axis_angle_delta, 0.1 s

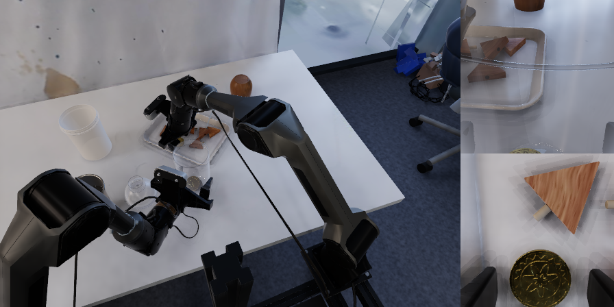R 468 -32 22, 18 15 -97, 65 -76 0, 56. L 300 -45 53, 71 -62 -34, -65 -76 0, 82. Camera -119 -6 718, 56 -19 -81, -31 -95 0

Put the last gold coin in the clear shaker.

right position: -0.1 0.0 -1.1; rotation: -0.23 0.72 0.65 0.8; gripper: 5.6
left gripper: 7.2
